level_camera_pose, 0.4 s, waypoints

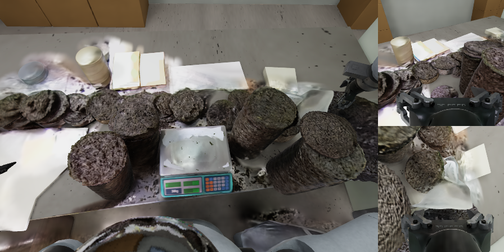R 608 691 506, 15 93 33, 39 -36 85, 91. L -611 651 243, 40 58 71, 87 0 -50, 102. Camera 1097, 0 88 47, 100 0 0
R652673377515593533539464585091 L347663311540558571587500450102

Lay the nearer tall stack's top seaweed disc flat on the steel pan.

R649675370515593533539464585090
